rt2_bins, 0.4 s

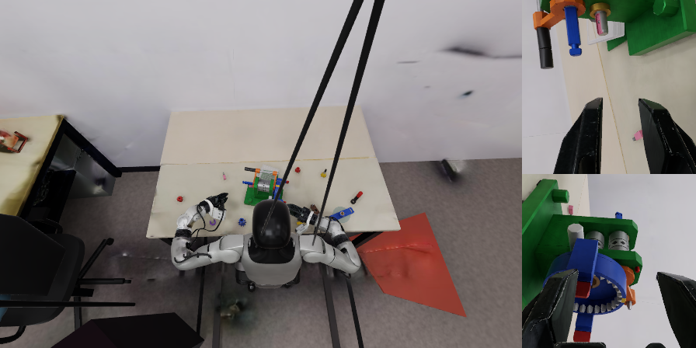R 207 -82 123, 46 89 -6, -4 9 100, 53. L 252 203 138, 63 -63 -45, -43 20 -88, 22. Camera -179 24 1119, 49 2 -87, 1 -100 -1

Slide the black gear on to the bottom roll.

0 117 148 145 96 120 177 89 128 128 128 128 128 128 188
